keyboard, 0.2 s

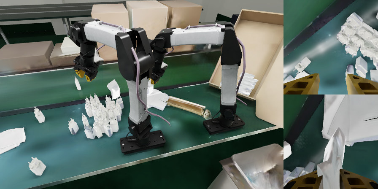R 48 447 637, -16 97 17, 79 22 -57, 14. L -266 392 589, -32 94 10, 87 33 -37, 30. Camera 613, 0 65 76, 100 0 0

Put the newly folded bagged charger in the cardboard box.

R> d25 r5 w14 i2 e5 x14 L> d9 f3 w14 k1 e3 l1
